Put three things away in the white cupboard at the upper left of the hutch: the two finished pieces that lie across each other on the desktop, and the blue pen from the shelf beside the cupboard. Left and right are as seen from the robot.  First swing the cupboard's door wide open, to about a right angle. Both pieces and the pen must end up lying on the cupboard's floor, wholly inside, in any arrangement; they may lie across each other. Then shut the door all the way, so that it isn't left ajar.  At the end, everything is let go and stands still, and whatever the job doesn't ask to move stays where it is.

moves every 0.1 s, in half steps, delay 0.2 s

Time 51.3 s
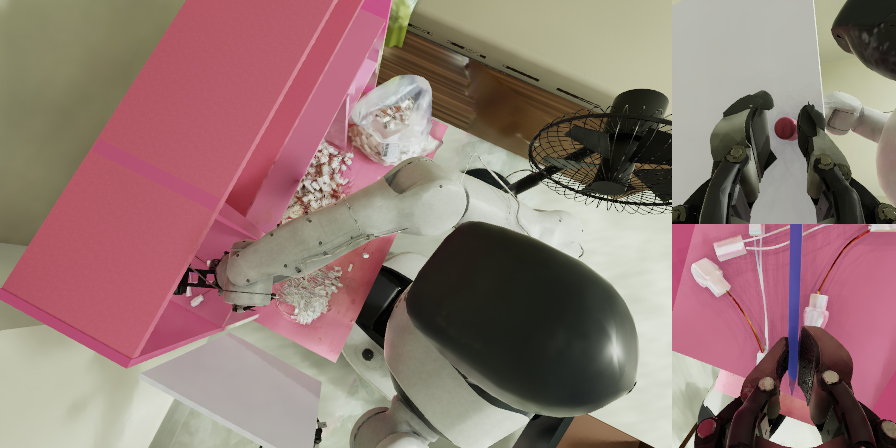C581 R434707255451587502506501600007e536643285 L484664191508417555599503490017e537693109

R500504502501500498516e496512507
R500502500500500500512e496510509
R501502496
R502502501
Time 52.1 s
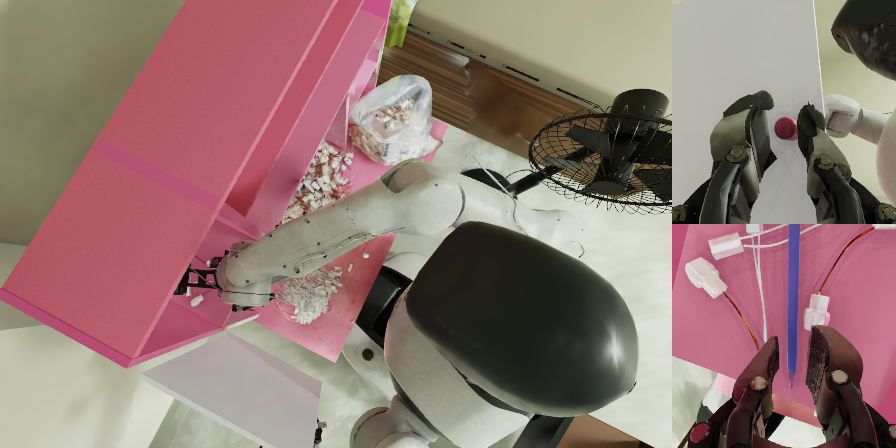C581 R434708255451587503506500600022e536645285 L484664191508417555599503490017e537693109

R504462501
R504446501
R500460500
R498484500e499504506
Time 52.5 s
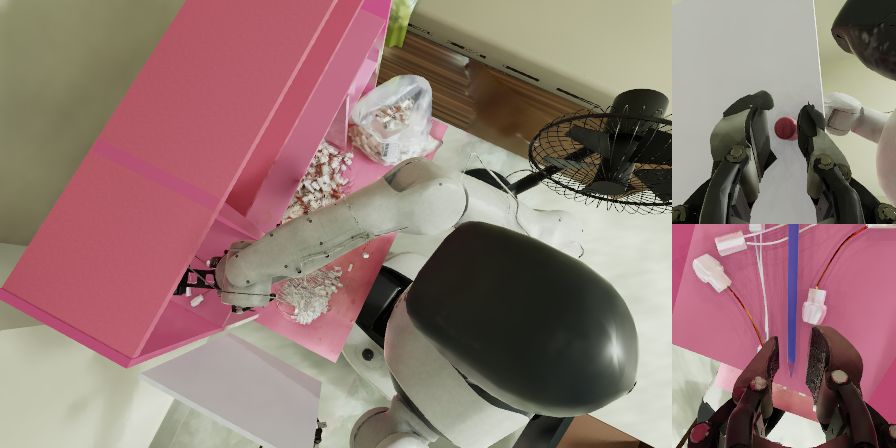C581 R435703255452588503506500600022e536644285 L484664191508417555599503490017e537693109

Re496510507
R501502496
hold
hold
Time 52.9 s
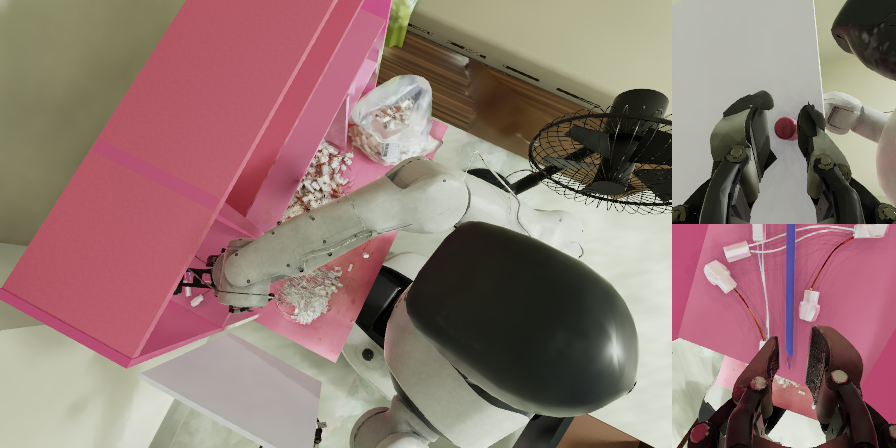C581 R435699255451587503506500600022e537643285 L484664191508417555599503490017e537693109

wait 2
R506500501
R512500499
R524498498500496500500
R534496498500492500500
R549496496500490500500
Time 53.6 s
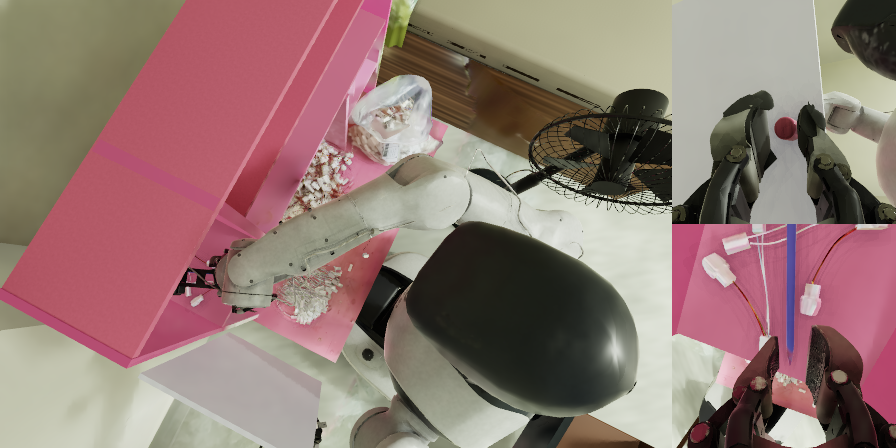C581 R437700255452587503506500600022e538642288 L484664191508417555599503490017e537693109

R559496496500490500500e529488559
R566498494500488500500e532492562
R570500491498488500500
R568500494500488500500
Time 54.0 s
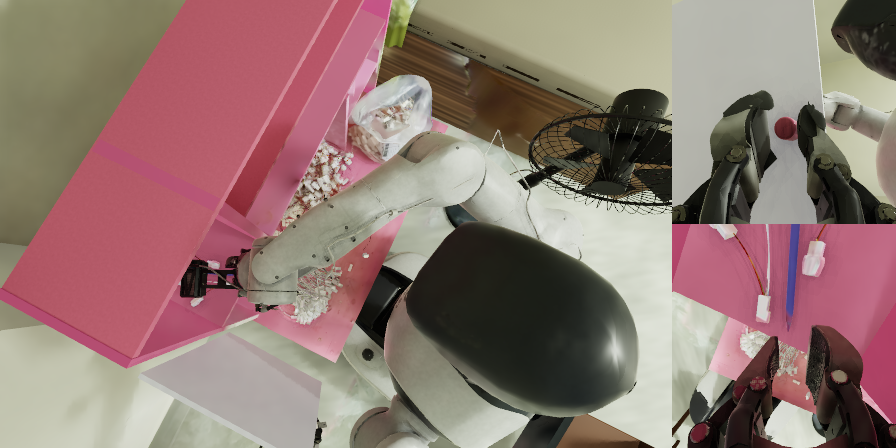C581 R447700254451587500499500600022e543639297 L484664191508417555599503490017e537693109

R566496494500488500500
R567496496500488500500
R567496496500488500500
R564498503500490502500 L509500510502498501500
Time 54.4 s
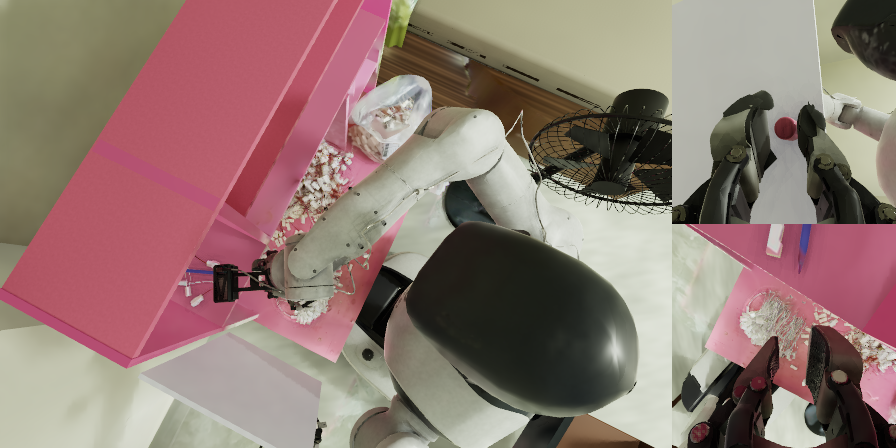C581 R461700253452588495491500600022e550636307 L484664191508417555599503490017e537693109

R563500507499492502500 L515498519503496503500
R561502520499494502500 L521498534503492505500
R555502530 L523500546504490507500
R549504540501498504500 L522500550502490508500
